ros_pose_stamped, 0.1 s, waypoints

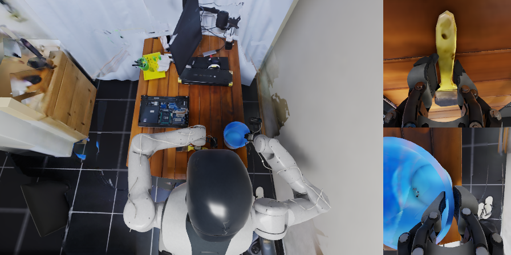R 437 -283 121, 50 12 -86, 0 -99 -14, 10. L 367 28 18, -5 0 -100, -100 3 5, 20. Camera 75 50 1242, 34 2 -94, 3 -100 -1
right_pose: {position: {x: 0.4375, y: -0.2831, z: 0.1209}, orientation: {x: -0.963, y: 0.019, z: -0.261, w: 0.068}}
right_gripper: {position: 0.0099}
left_pose: {position: {x: 0.3668, y: 0.0280, z: 0.0179}, orientation: {x: 0.697, y: -0.717, z: -0.018, w: 0.019}}
left_gripper: {position: 0.0202}

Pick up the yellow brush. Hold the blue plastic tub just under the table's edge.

right_pose: {position: {x: 0.4352, y: -0.2824, z: 0.1182}, orientation: {x: -0.964, y: 0.019, z: -0.256, w: 0.068}}
right_gripper: {position: 0.0000}
left_pose: {position: {x: 0.3676, y: 0.0281, z: 0.0176}, orientation: {x: 0.697, y: -0.717, z: -0.017, w: 0.019}}
left_gripper: {position: 0.0000}
